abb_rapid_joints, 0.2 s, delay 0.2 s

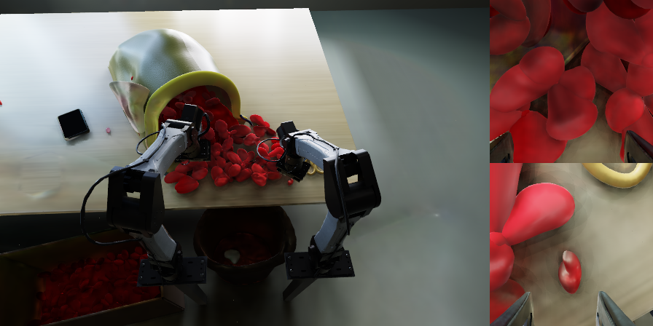R joints 14 96 61 -48 7 50, 305 -178 57, 13 -9 -99, -59 -80 0, 42. L joints -13 93 71 -50 -5 -13, 353 163 126, 33 1 -94, 1 -100 -1, 71. Camera -189 17 898, 55 -3 -83, -4 -100 0
T_ROB_R: MoveAbsJ [13.7,96.2,60.8,-48.5,7.2,49.7], vmax, fine, tool0;
T_ROB_R: g_MoveTo 42.4;
T_ROB_L: MoveAbsJ [-13.2,92.6,70.9,-49.6,-4.7,-12.9], vmax, fine, tool0;
T_ROB_L: g_MoveTo 71.2;

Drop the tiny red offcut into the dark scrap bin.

T_ROB_R: MoveAbsJ [14.0,96.5,60.7,-48.3,7.2,50.3], vmax, fine, tool0;
T_ROB_R: g_MoveTo 42.0;
T_ROB_L: g_MoveTo 70.5;
